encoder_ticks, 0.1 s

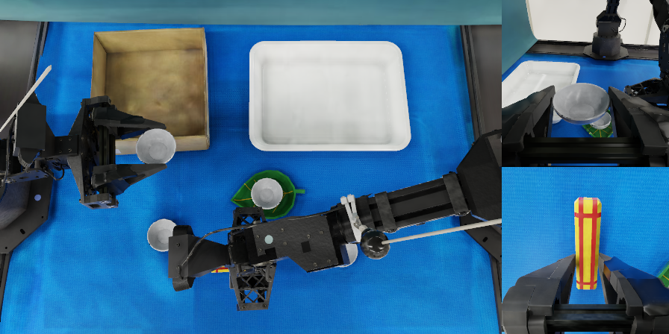R joints 13 30 -4 1 59 8, -113 13 39, -3 10 -99, 100 7 -2, 21. L joints 5 -25 75 -1 -51 0, 33 138 213, 11 -99 1, -99 -11 1, 53. Camera -167 5 798, 28 0 -96, 2 -100 0
2195,2389,1999,2063,2716,2144,21,2108,1767,2901,2035,1465,2049,53

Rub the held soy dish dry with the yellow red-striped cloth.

2198,2405,1970,2065,2739,2145,0,2107,1771,2903,2036,1466,2051,13
